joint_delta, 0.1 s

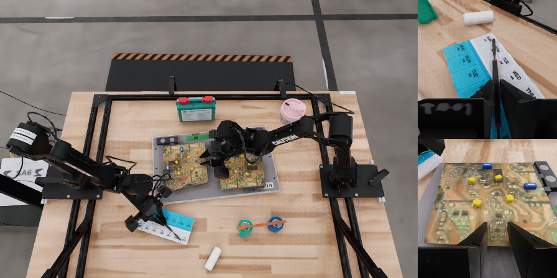R joints -13 115 57 20 -16 -13, 73 33 47, -9 80 -59, 99 11 0, 23. L joints -16 85 18 27 22 17, -147 168 45, -55 -58 -60, -73 68 0, 6. Camera -295 6 1027, 42 1 -91, 0 -100 -1

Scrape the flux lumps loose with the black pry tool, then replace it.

R500501506483501500499 L500500500500500500494
